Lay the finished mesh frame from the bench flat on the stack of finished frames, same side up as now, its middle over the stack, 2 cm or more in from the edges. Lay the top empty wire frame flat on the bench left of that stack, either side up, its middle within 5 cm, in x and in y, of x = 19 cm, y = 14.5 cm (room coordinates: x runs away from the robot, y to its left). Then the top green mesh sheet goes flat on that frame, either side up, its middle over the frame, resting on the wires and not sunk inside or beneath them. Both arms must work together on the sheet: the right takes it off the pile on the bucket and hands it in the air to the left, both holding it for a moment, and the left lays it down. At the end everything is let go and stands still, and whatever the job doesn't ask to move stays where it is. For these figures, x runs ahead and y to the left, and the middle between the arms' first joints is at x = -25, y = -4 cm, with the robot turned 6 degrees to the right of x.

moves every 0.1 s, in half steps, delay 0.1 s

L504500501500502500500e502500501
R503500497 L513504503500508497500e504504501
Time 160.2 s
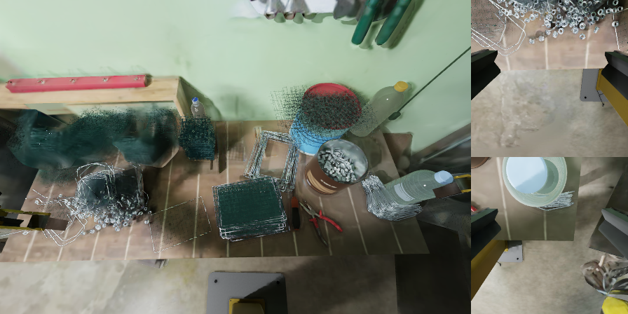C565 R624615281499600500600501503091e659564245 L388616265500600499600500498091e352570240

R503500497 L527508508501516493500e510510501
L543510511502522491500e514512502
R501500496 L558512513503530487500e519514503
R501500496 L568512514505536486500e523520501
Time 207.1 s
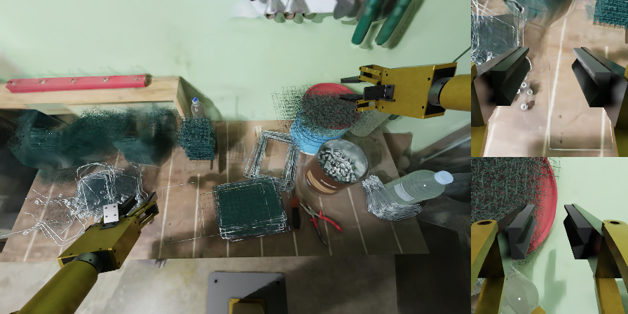C565 R570601352486569571488428568029e646532258 L434629285490578562599500517042e398603218

R500506500
R501506498
R500506500
R500506500
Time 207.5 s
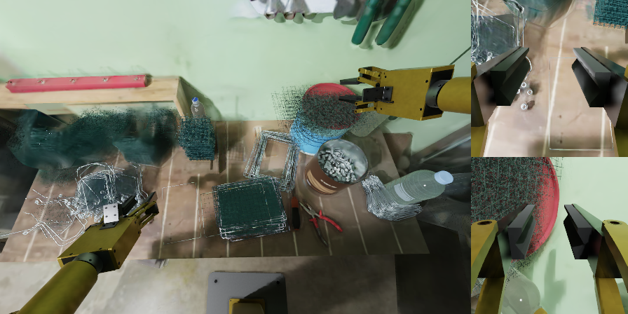C565 R570602352486569571488428568029e647533258 L434629285490578562599499517042e398603218

R498504499
R501506498
R500506500
R500506500
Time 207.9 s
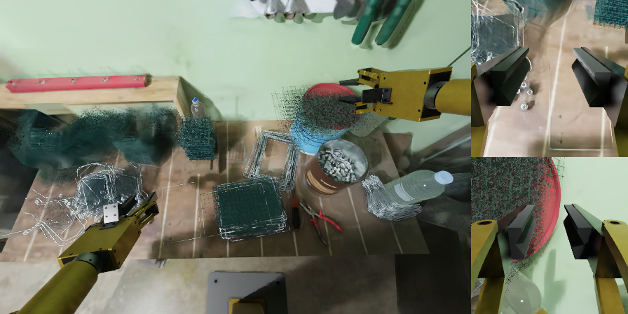C565 R570603352486569571488428568029e647533258 L434629285490578562599499517042e398603218

R500504500
R501504498
R501506498
R500506500
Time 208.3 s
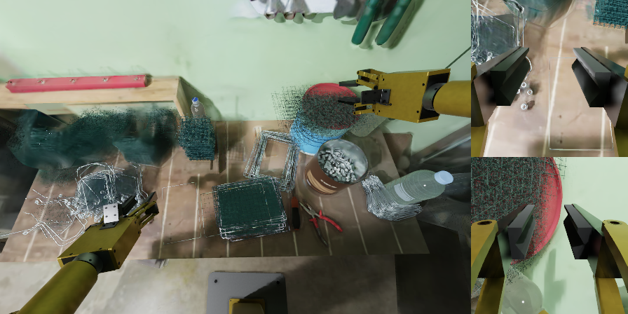C565 R571604352486569571488428568029e647533258 L434629285490578562599499517042e398603218

R500506500
R500506500
R500506500
R500504500
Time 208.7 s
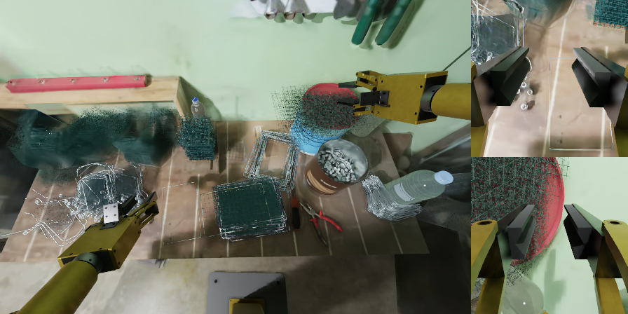C565 R571605352486569571488428568029e647534258 L434629285490578562599499517042e398603218

R500504500
R500506500
R501506498
R501506498
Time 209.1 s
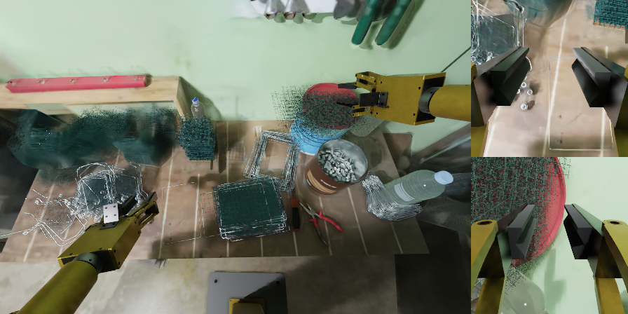C565 R571606352486569571488428568029e647534258 L434629285490578562599499517042e398603218

R500506500
R500506500
R500506500
R500500500
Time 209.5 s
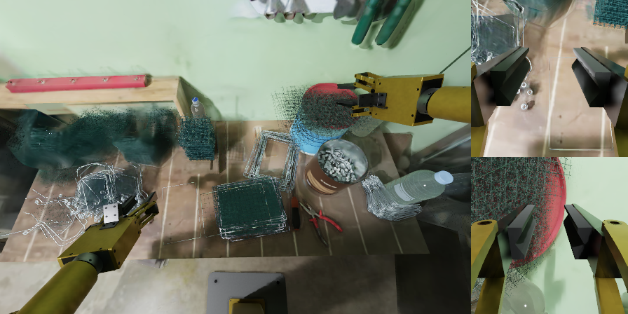C565 R571607352486569571488427568029e647535258 L434629285490578562599499517042e398603218

R500500500
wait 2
R500502500
R500504500
R501504487
R503502476
R502502470
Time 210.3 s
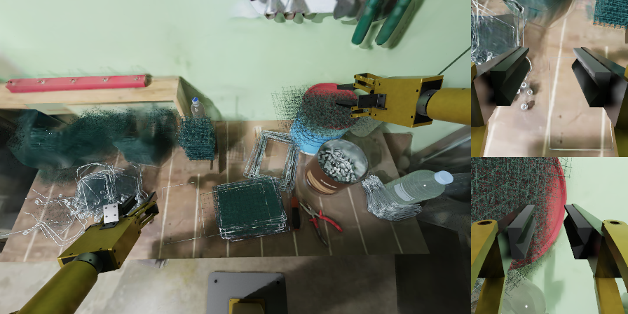C565 R570607352485569571488427568029e647535258 L434629285490578562599499517042e398603218

R504502471
R504502480
R502502489
R502502491
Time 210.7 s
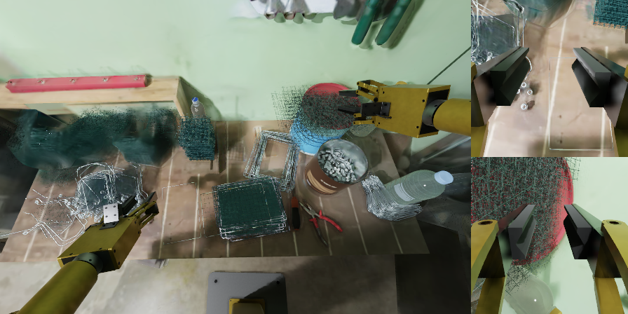C565 R570607346485569571488427568029e649535257 L434629285490578562599499517042e398603218

R502502494
R503502497
R501490498
R502478501
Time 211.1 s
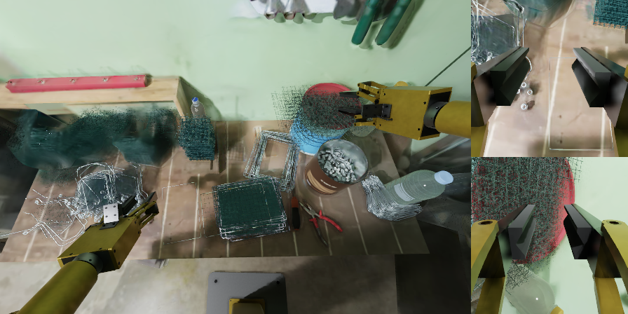C565 R571607345485569571488428568029e649534257 L434629285490578562599499517042e398603218

R503462484511500502514
R505452464523500504514
R505454454524498503510
R504454453524498503500
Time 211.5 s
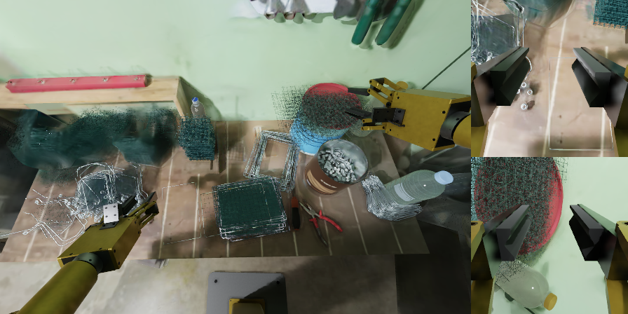C565 R571600341485563576489422562040e652533256 L434629285490578562599499517042e398603218

R502474473514498502500
R499494492
hold
hold
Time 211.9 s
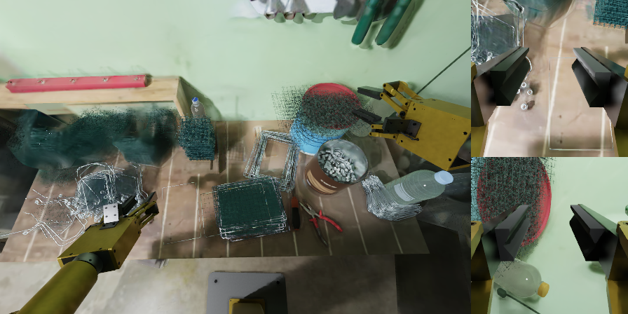C565 R572594335483554582490416553041e654533254 L434629285490578562599499517042e398603218

hold
R495502490503506500500
R492504479508510499500
R478506470508506499500
R477508469507506498500
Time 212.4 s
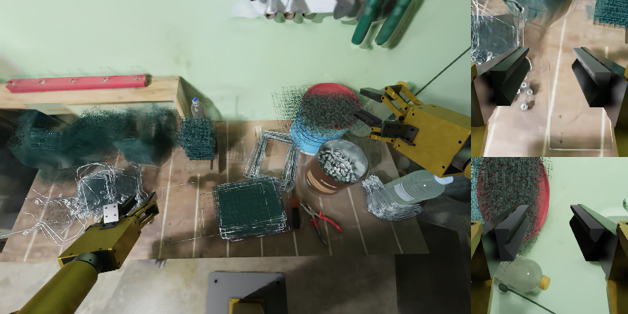C565 R572594333488551585493414550041e650535256 L434629285490578562599499517042e398603218

R480506472508508499500e443506519
R480506472508506499500e440504517
R478504473508506497500
R480506472507508498500
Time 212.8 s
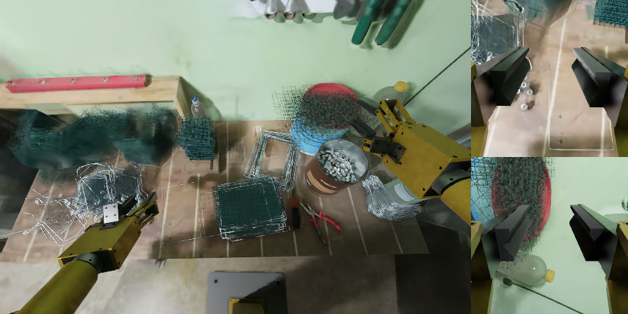C565 R570595328494546589495411546041e640538259 L434629285490578562599499517042e398603218

R475506470508506499500
R483506471508506499500
R481508470507508498500e432510505
R480508472508508499500e426508502
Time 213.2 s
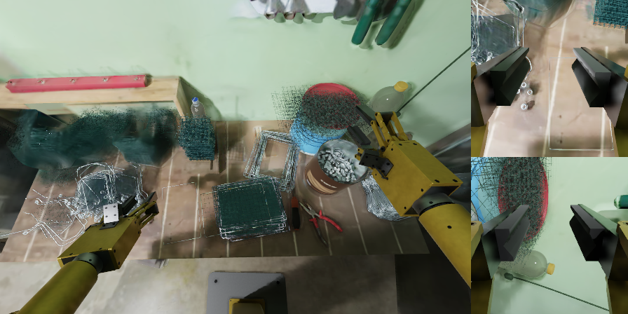C565 R568595323500540592497408540041e628543261 L434629285490578562599499517042e398603218

R475504470510506498500
R480504472508508497500
R480506472507506498500
R480506472508506499500
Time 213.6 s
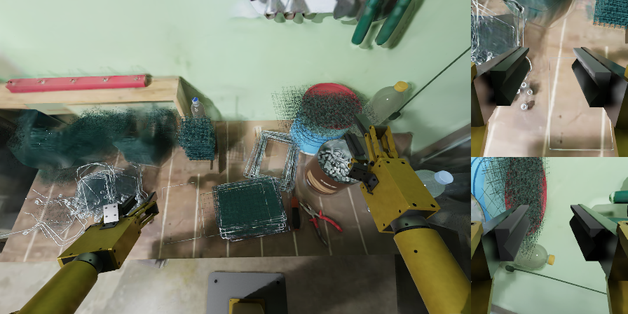C565 R565596317508532594499406533041e613547260 L434629285490578562599499517042e398603218

R480506472508508499500
R481508470508508499500
R481506470508508499500
R481506473507508498500e443518480
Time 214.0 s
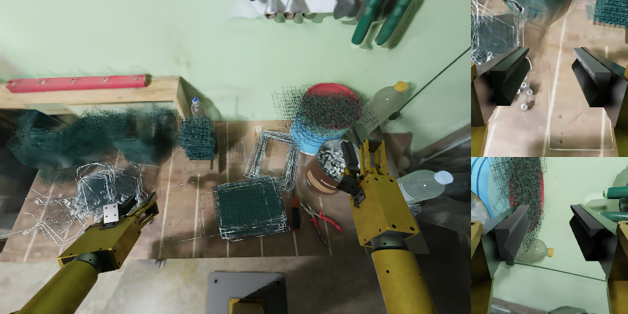C565 R563596312515526595500403526041e602553256 L434629285490578562599499517042e398603218

R486516480508510499500e449526474
R488524487511510499500
R492532488511512499500
R495522490507508498500
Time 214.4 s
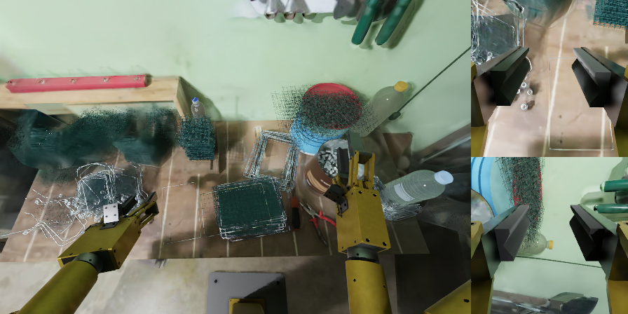C565 R561599309522519596501402519041e593559252 L434629285490578562599499517042e398603218

R495522490507508498500
R494524492511512499500
R494530489511512499500
R495522490506508500500e485540466
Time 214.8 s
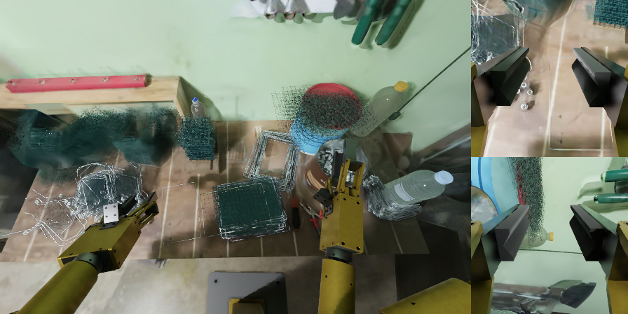C565 R561603308531511594502401511041e586566246 L434629285490578562599499517042e398603218

R496522489507508498500e485544460
R501528490511512499500
R498532487510514498500
R496522489507508498500
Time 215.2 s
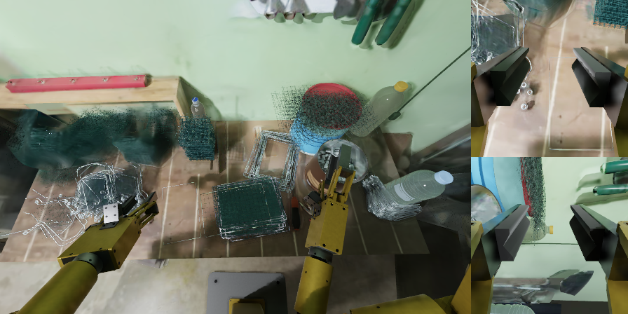C565 R561607307538503593501400503041e581574237 L434629285490578562599499517042e398603218

R502514501e502522480
R507512517e515518495
R514516518
R513506519
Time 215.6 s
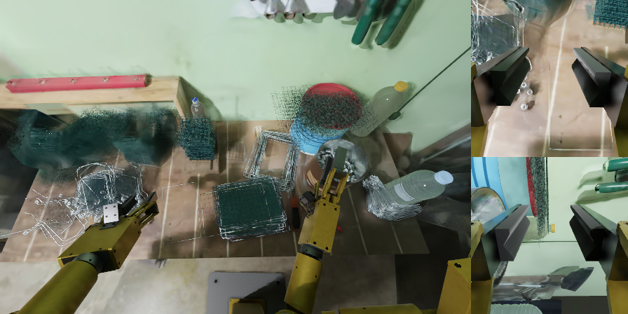C565 R560611308541500591501400500041e579578231 L434629285490578562599499517042e398603218

R513502525
R514500526
R513498522
R506498511500500500460e513510501
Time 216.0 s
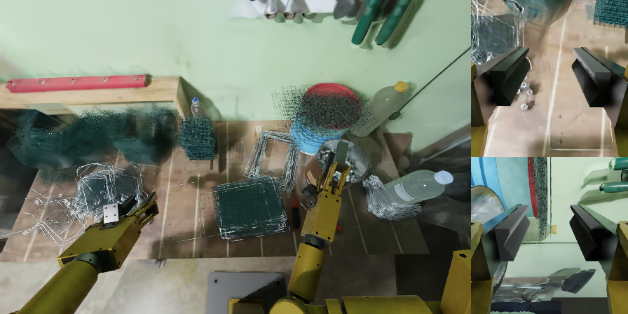C565 R563612313541500591501400500041e581578233 L434629285490578562599499517042e398603218

R503500503500500500460e510512495
R504506498497502500470
R500502500500500500490
hold
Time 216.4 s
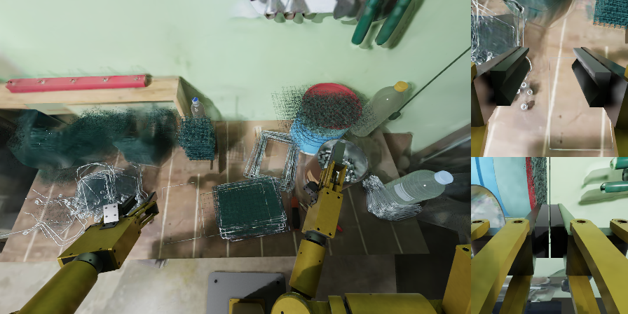C565 R564612314541501591501400500001e583579233 L434629285490578562599499517042e398603218

hold
hold
R489454498
R476408497
R483434504
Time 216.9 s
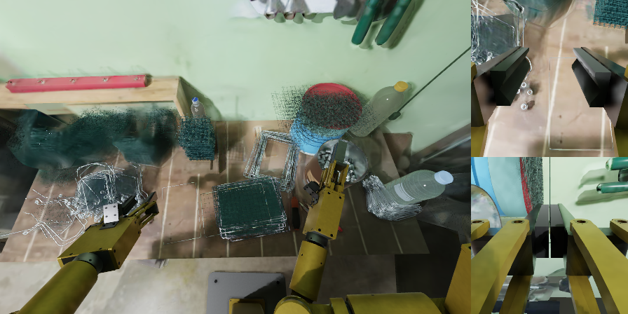C565 R563609313541501591500400501001e583578234 L434629285490578562599499517042e398603218

R493478505
hold
hold
R482494505502492501499e503498503
R432484517509470502499e518498513
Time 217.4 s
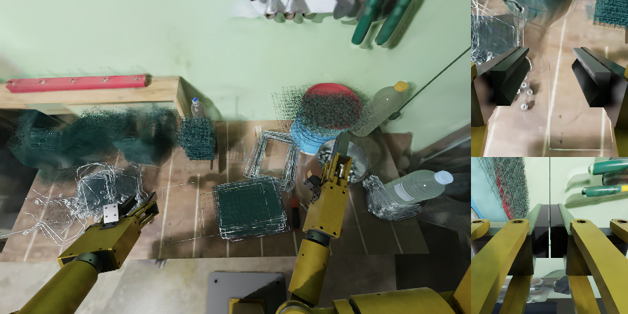C565 R561600313541500591501400500001e582574237 L434629285490578562599499517042e398603218

R375476515514442502499e533496523
R336484487514420499499e550492534
R323506441510408498499e558490537
R341536393501408493499e559486536
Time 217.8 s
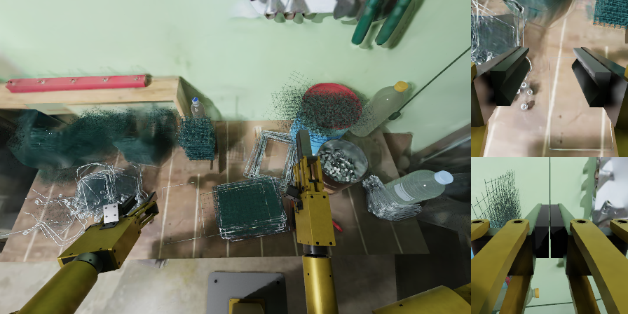C565 R530597312493492599505400493001e590573243 L434629285490578562599499517042e398603218

R378560364492418488499e555484532
R426564369489436488499e544486525
R469546411491460492499e528490517
R494518468495486496499e515494508
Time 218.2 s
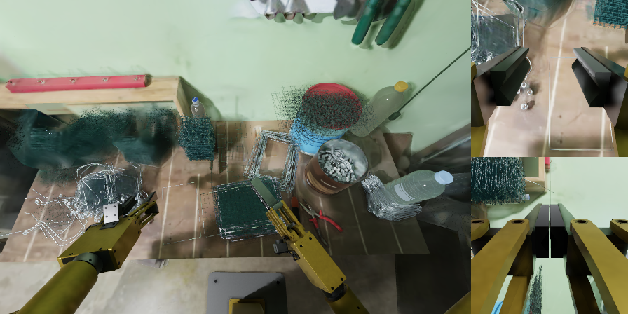C565 R507607288444498583502400499001e599570248 L434629285490578562599499517042e398603218

R501502496
hold
hold
hold
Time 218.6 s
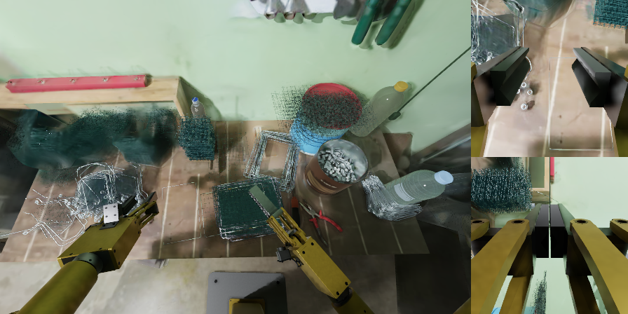C565 R506609284439500579501400501001e601570249 L434629285490578562599499517042e397603218

L495498506505502504500e494500500
L485490524512506513500e483498504
L470480543520510526500e469496508
L462466562530516539500e455492511
L461454569536524550500e441488512
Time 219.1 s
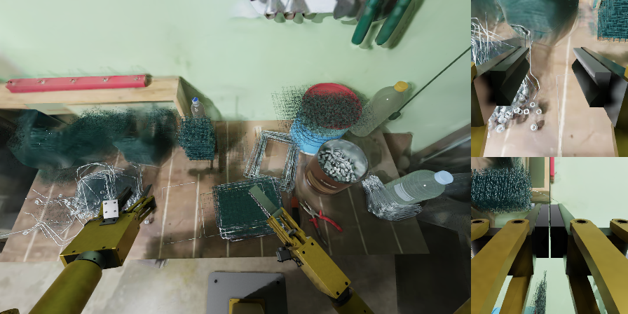C565 R506609284439500579501400501001e601570249 L431625292484568572599511512042e393602219

L466446569541530560500e430484513
L481442561546538569500e421480511
L501444544545544574500e418476508
L521462518541546578500e420474507
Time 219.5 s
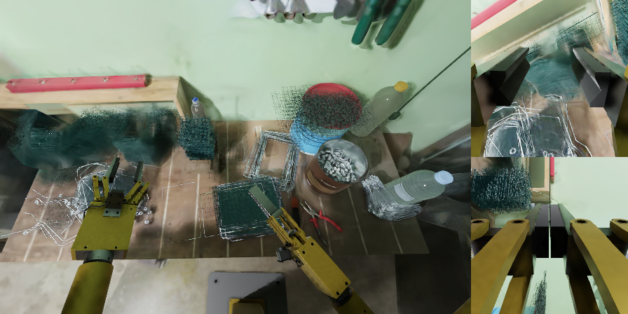C565 R506609284439500579501400501001e601570249 L428613305483532593585553498042e380599221

L541482493539550580500e422470504
L549508468534552580500e423468499
L548532449528550575500e430468498
L540550436523544565500e440470495
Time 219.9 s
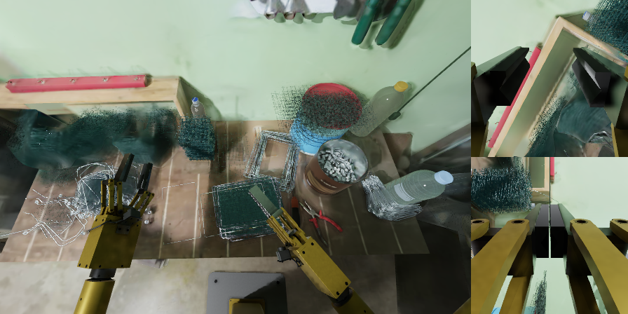C565 R506609284439500579501400501001e601570249 L438610302511502599539592494042e364593222

L525560435516538554500e451476495
L515552444510530540500e461480495
L503534466506516524500e479488497
L501514487502506510500e493496499
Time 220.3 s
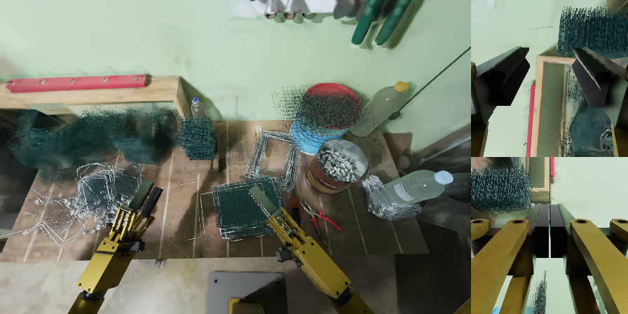C565 R506609284439500579501400501001e601570249 L444620290536499593503600499042e355588221

L500504497
hold
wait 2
L506494502501502498500e502500504
L524480505505510494500e505492518
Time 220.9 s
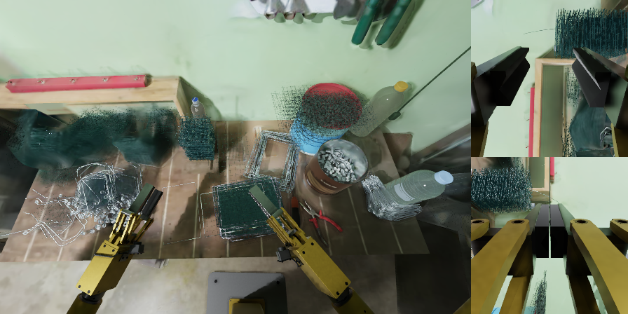C565 R506609284439500579501400501001e601570249 L444622289538500593500600500042e354587222

L547462510511520488500e507482535
L563446513515528486500e509470550
L571440509516536488500e508458563
L574438506516542490500e506446569
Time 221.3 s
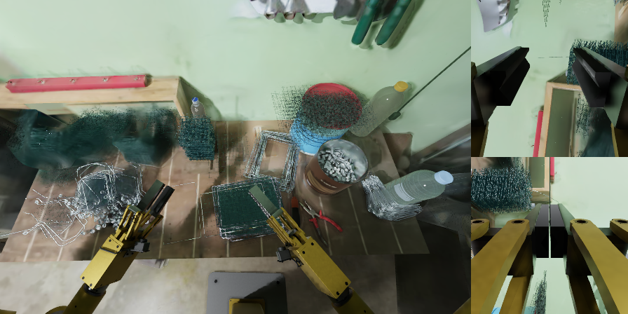C565 R506609284439500579501400501001e601570249 L456614289553490584511599505042e355583229

L567446505514544493500e505436571
L556458503511546496500e503426569
L539470507509544505500e501420562
L522486514505540512500e497416556
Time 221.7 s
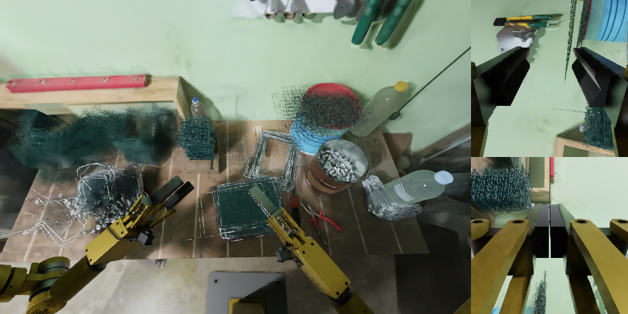C565 R506609284439500579501400501001e601570249 L468606288575481564519598507042e356572241

L502496523501532514500e496420544
L489504528501526517500e495424536
L479506530498520517500e493432526
L475508531498514517500e493442517
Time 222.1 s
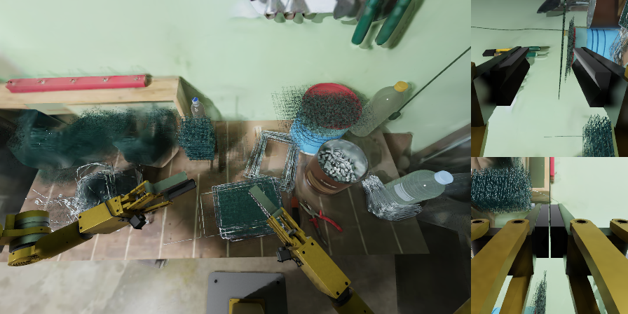C565 R506609284439500579501400501001e601570249 L470607290591492540509600501042e355555251

L476504530499508513500e495458512
L483502520499504507500e498476506
L492498509e499492502
hold
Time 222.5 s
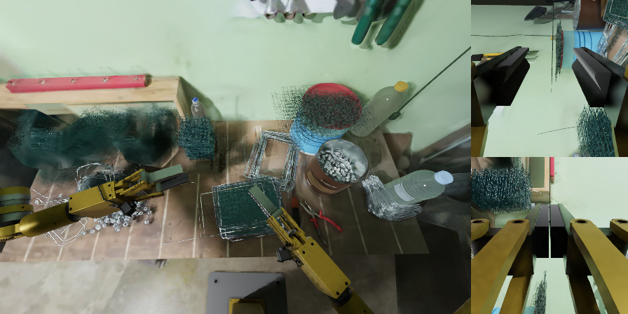C565 R506609284439500579501400501001e601570249 L466608294594500534501600499042e355546254

hold
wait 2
L538504517e529506515
L611506544e582518537
L631502535e595518538
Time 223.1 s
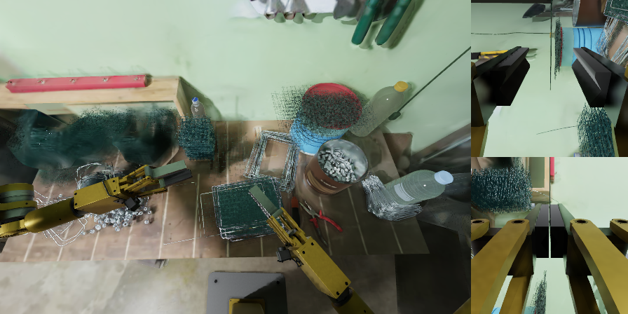C565 R506609284439500579501400501001e601570249 L471609299594500535500600499042e358547255

L577498506e554510521
L522500493
hold
hold
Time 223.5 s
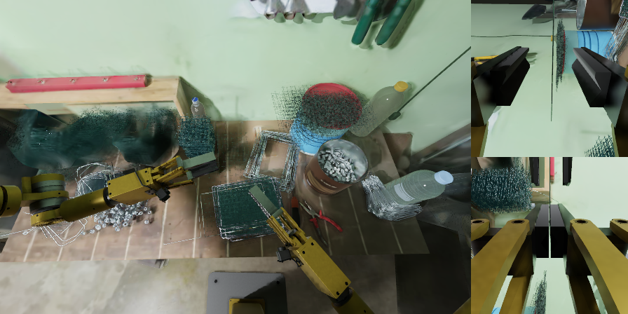C565 R506609284439500579501400501001e601570249 L485608302594500534501600499042e368548259

hold
hold
L501500498500500500460
L501500498500500500460
L500500500500500500469
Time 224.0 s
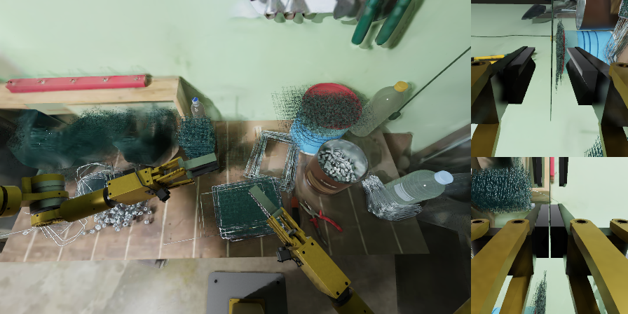C565 R506609284439500579501400501001e601570249 L485609302594500534500600499021e368548259

L500500500500500500488
hold
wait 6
R500500500500500500540
R500500500500500500540
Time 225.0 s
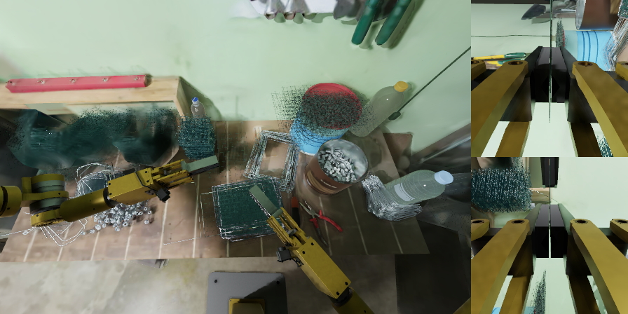C565 R506609284439500579500400501005e601570249 L485609302594500534500600499001e368548259

R500500500500500500540
R500500500500500500520
R500500500500500500507
hold
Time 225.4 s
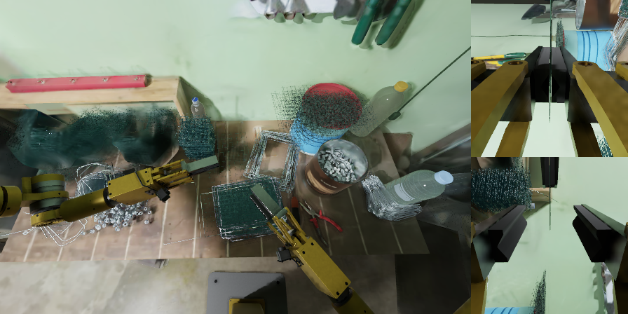C565 R506609284439500579500400501047e601570249 L485609302594500534500600499001e368548259

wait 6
R504498495497500497500e502494504
R516496485490502494500e504484511
R528490471482504490500e505472515
R533486457479500484500e507466519
